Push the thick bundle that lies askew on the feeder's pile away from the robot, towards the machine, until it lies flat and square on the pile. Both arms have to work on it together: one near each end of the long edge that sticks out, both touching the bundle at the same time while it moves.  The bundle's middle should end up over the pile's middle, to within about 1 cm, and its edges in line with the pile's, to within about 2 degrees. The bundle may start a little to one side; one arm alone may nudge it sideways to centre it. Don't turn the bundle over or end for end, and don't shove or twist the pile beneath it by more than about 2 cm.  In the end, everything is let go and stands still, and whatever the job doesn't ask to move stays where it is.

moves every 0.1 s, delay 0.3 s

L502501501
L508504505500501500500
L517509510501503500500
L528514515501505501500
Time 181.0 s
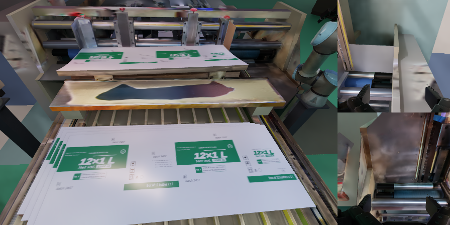C547 R784601574498587549400500497088 L179602547498588548400502493087

L538519517501506501500
L548523519502507501500
L557527518502508500500
L566529516503509500500
L574532512503510500500
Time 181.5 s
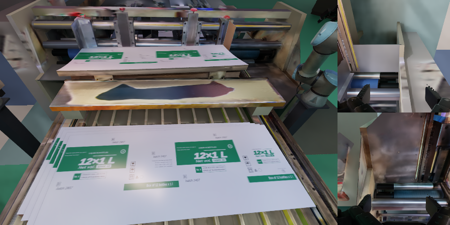C547 R784601574498587549400500497088 L190608552501587550400501500087

L581534505504511500500
L586536498504512499500
L589536489505513498500
L589537480505513497500
L588537470505514497500
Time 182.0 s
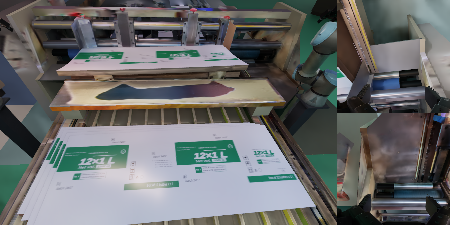C547 R784601574498587549400500497088 L222622557509584553401501515087

L584536462505513496500
L580535455505514495500
L573533450504513494500
L566531445503514494500
L557528443503513494500
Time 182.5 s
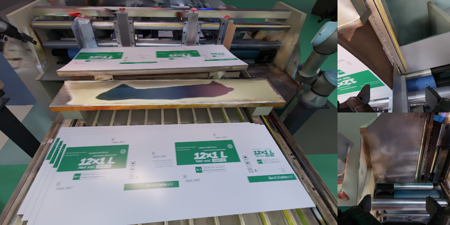C547 R784601574498587549400500497088 L261638545525579556407504536087

L549526442503512493500
L541523444502511493500
L534520447501511493500
L527517453501510494500
L520515459501508495500
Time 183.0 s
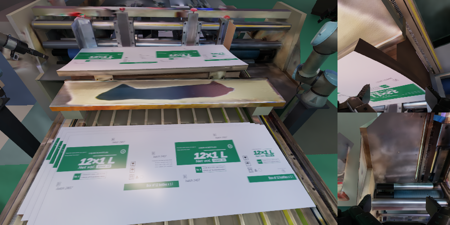C547 R784601574498587549400500497088 L288651520544573553417510554087

L515511467500506496500
L510508475500505497500
L506505485500503498500
L502502493
hold
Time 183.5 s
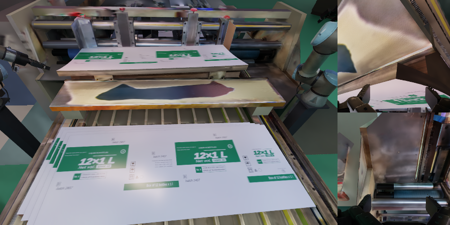C547 R784601574498587549400500497088 L299658500557568547426517565087

hold
hold
hold
R498501501
R494504505500498500500
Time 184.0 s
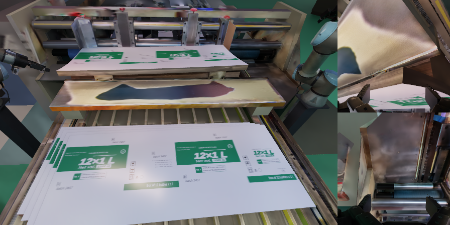C547 R784601574498587549400500497088 L300659498558567546427517567087

R487509510501496500500
R478515516501494500500
R469520520502493500500
R459525522502492500500
R449529522503490500500
R437532520503489500500
R427534516503488501500
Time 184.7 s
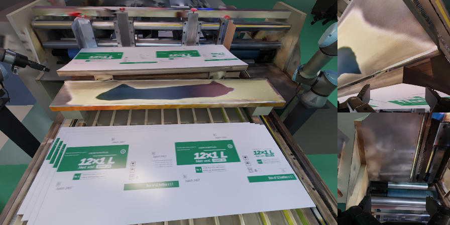C547 R775606580495586551401500490088 L300659498558567546427517567087

R418537509504487502500
R411539500504486503500
R405540488504486503500
R402539476504486504500
R401539464504486505500
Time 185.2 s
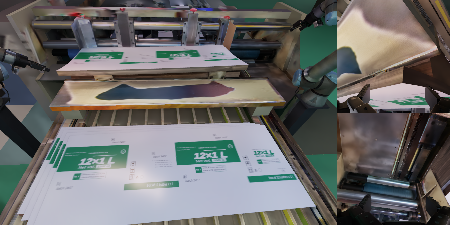C547 R740623587482582554405499469088 L300659498558567546427517567087

R405538452504485507500
R411536441503485507500
R420533433503486507500
R430530428502487507500
R441527425501488508500
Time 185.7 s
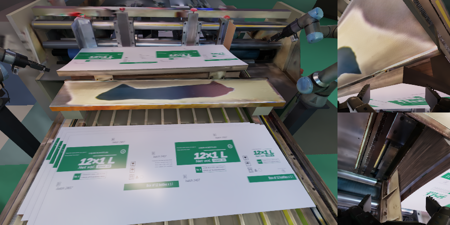C547 R697640571463576553415494448088 L300659498558567546427517567087

R453523426501488507500
R463520430500489507500
R473516439500491506500
R481513449499493505500
R488509462500495503500
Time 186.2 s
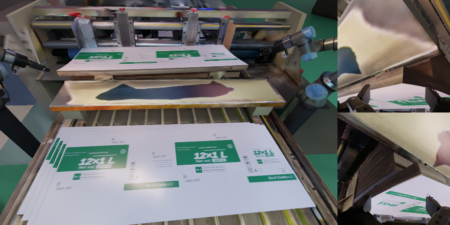C547 R672651541447571547426487434088 L300659498558567546427517567087

R493505476500497502500
R497502489
R499501497
hold
hold
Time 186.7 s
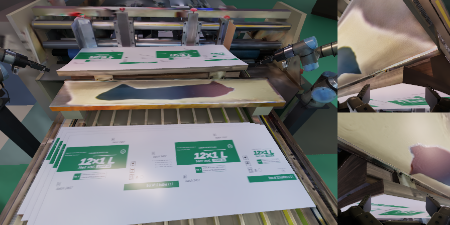C547 R665655522438567541433483428088 L300659498558567546427517567087

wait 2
R498505503 L501504501
R497509507 L502507502
R496510507 L502509502
R496509508 L502509503
R495510508 L502510503
R496509508 L502509503
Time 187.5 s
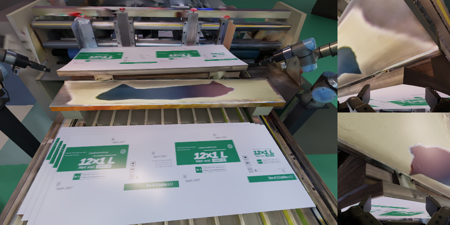C547 R664658524438567541433483428088 L301660498558567546427518567087

R495509507 L502509503
R495509508 L503509504
R495509507 L503509503
R495508508 L503509503
R494508509 L503509504
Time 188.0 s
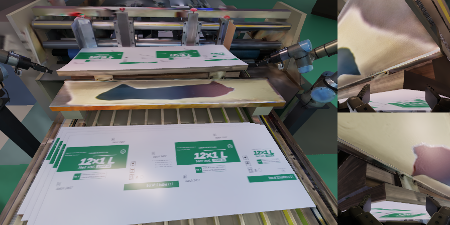C547 R662662527438567541433483428088 L302664499559567546427518567087

R494507508 L503509505
R494507508 L503508505
R493508509 L504509505
R494508508 L504508504
R494507509 L505508505
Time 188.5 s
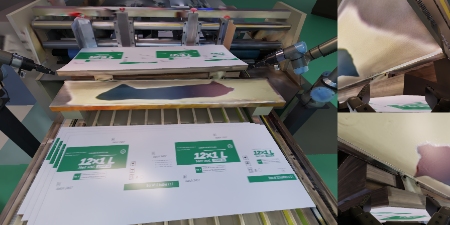C547 R659666530438567541433483428088 L304667501558567546427518567087

R494508509 L505508505
R494507509 L505508505
R494507508 L505507505
R493507509 L506507507
R493507509 L506507507
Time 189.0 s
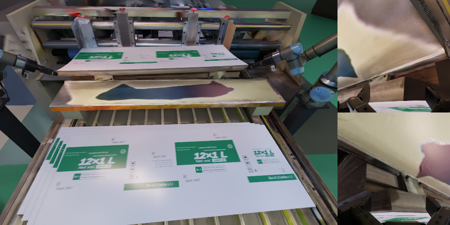C547 R657669534438567541433483428088 L306670503558567546427518567087

R493506510 L506507507
R493506511 L507507508
R494505510 L506506508
R494505510 L507506509
R493505511 L507505510
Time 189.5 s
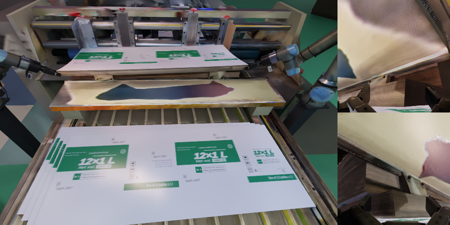C547 R654673538438567541433483428088 L309673506558567546427518567087

R493505510 L507506509
R494503510 L506504509
R495502511 L507504511
R496502511 L506503511
R497502510 L504504512
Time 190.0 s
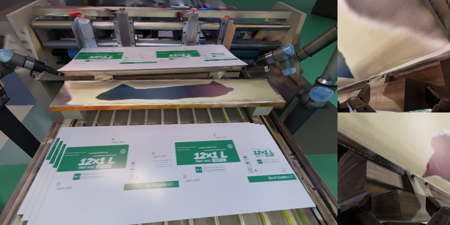C547 R652675542438567541433483428088 L312675509558567546427517567087

R498502510 L502504512
R498501510 L501504512
R499501509 L500504511
R499501509 L499504513
R499502508 L500503512
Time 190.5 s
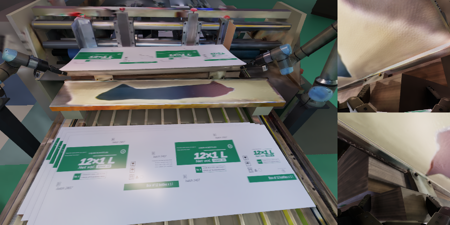C547 R650676546438567541433483428088 L314677515558567546427517567087

R499501507 L499504513
R499501508 L500504513
R500501508 L499504513
R500502508 L499504512
R500501508 L499504513
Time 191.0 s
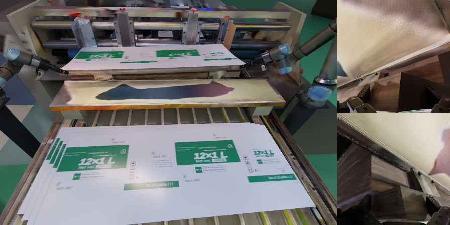C547 R650677549438567541433483427088 L314678521558567546427517567088

R499501508 L499504513
R499501508 L499504513
R499502508 L499504513
R500502508 L500504512
R500502508 L500504512
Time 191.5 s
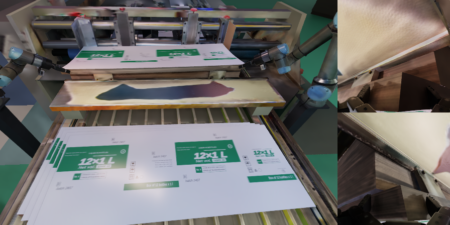C547 R650678552438567541433483427088 L314680526558567546427517567088

R500502509 L500505513
R500501508 L499504512
R500501508 L499504512
R500502507 L499504511
R500502508 L499504513
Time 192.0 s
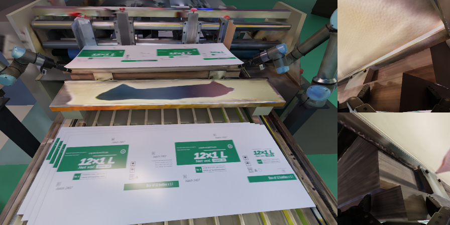C547 R650679555438567541433483427088 L313681532558567546427517567088

R500501507 L499504511
R499501507 L499504511
R500502507 L499504510
R500501506 L499503509
R500500506 L500503508
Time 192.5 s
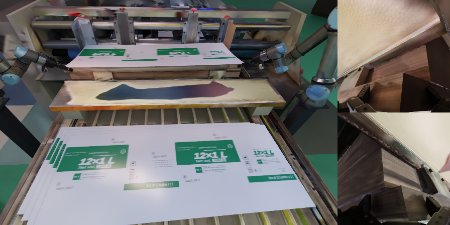C547 R650680558438567541433483427088 L313683537558567546427518567088

R500501506 L500502508
R500501505 L500502507
R500501505 L500502506
R499500504 L499503506
R500501504 L499502505
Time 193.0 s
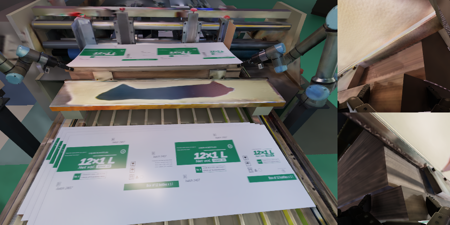C547 R649681560438567541433483427088 L313684540558567546427517567088

R500500503 L499502504
R500500504 L500502503
R500500504 L500502504
R500500504 L500502504
R500500503 L499501504
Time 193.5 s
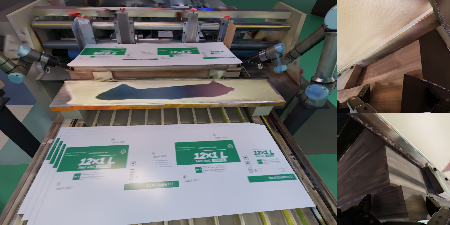C547 R649681561438567541433483427088 L313684542558567546427518567088

R500500503 L499501503
R500500502 L499501503
R500500502 L500502503
R500501502 L500502503
R500501503 L500502503
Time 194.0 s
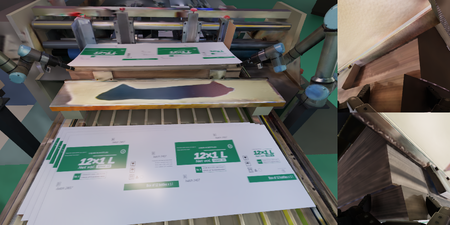C547 R649681562438567541433483427088 L313684544558567546428518567088

R500500503 L499502503
R500500502 L499502503
R500500502 L499502503
L499501504
L500501503
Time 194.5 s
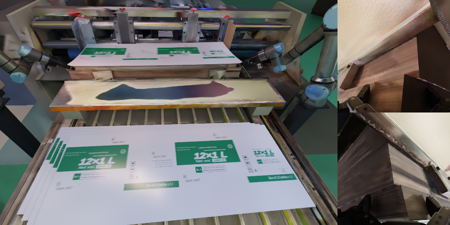C547 R649681562438567541433483428088 L313685545558567546428518567088

hold
hold
hold
hold
R504498496 L496498496
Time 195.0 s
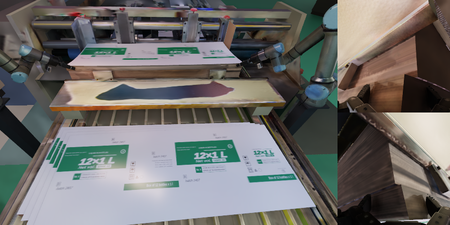C547 R649681563438567541433483428088 L313685545558567546427517567088

R507495492 L493495492
R510492489 L491493488
R509492489 L492493488
R509491489 L492492489
R508490489 L492490490
R508488490 L492489490
R508489490 L492490490
R507488491 L493489491
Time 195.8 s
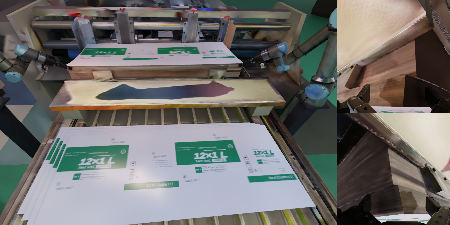C547 R654678558438567541433483428088 L309681540558567546427517567087

R507488491 L493488492
R506487492 L493487492
R507487491 L493488492
R506487492 L494488492
R506486492 L494487493
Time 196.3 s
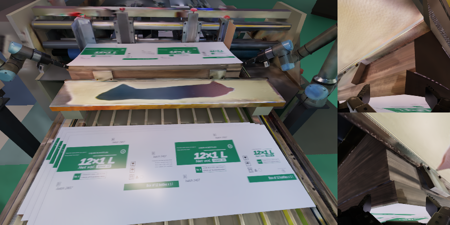C547 R657672555438567541433483428088 L306676536558567546427517567087

R505486493 L494486493
R505486493 L494487493
R504492495 L497492495
R502497497 L498497498
hold
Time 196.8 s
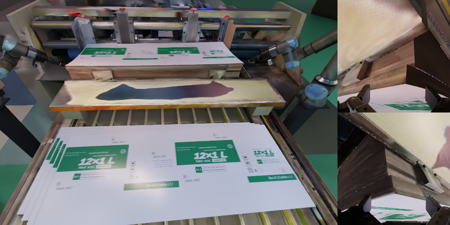C547 R659666552438567541433483428088 L304670533558567546427517567087

hold
hold
hold
hold
hold
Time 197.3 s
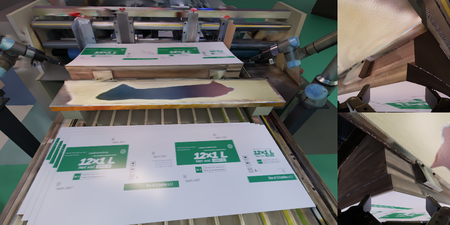C547 R660665551438567541433483428088 L303669533558567546427517567087

hold
hold
hold
hold
hold
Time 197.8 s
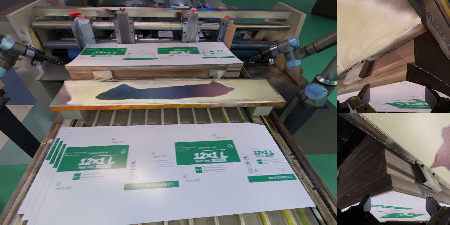C547 R660665551438567541433483428088 L303669533558567546427517567087

hold
hold
hold
hold
hold
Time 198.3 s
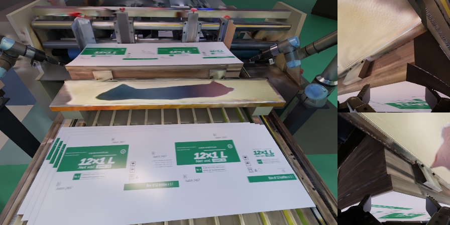C547 R660665551438567541433483428088 L303669533558567546427517567087

done
